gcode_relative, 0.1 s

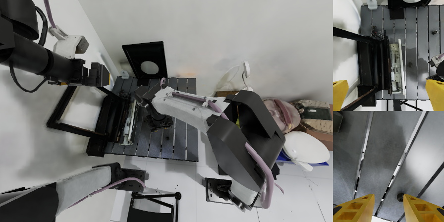R 226 79 55, -5 6 -100, 34 -94 -7, 34. L 276 282 318, 46 1 -89, 1 -100 -1, 94. Camera 43 -2 580, 46 10 -88, 10 -99 -7

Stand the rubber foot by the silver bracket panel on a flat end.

T1 G91 G1 X5.1 Y6.8 Z-0.5 A-0.2 B2.2 C-3.3 S33.6
